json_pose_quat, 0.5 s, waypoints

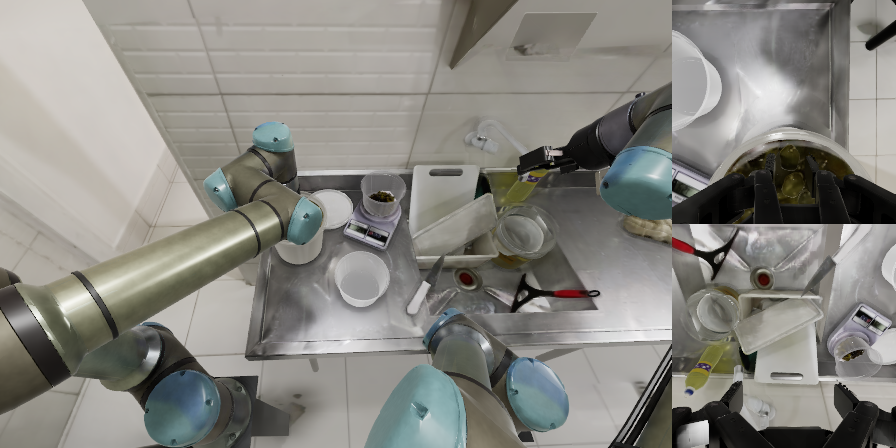R 378 -392 428, 50 -1 -86, -1 100 -2, 88. L 417 157 184, 0 0 -100, 3 100 0, 32. Camera -50 52 828, 60 -2 -80, -3 -100 0
{"right": {"position": [0.378, -0.392, 0.428], "rotation": [0.261, -0.008, 0.965, -0.008], "gripper": 0.088}, "left": {"position": [0.417, 0.157, 0.184], "rotation": [0.002, -0.016, -1.000, 0.001], "gripper": 0.032}}

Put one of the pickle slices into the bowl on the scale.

{"left": {"position": [0.417, 0.157, 0.161], "rotation": [0.002, -0.017, -1.000, 0.001], "gripper": 0.030}}
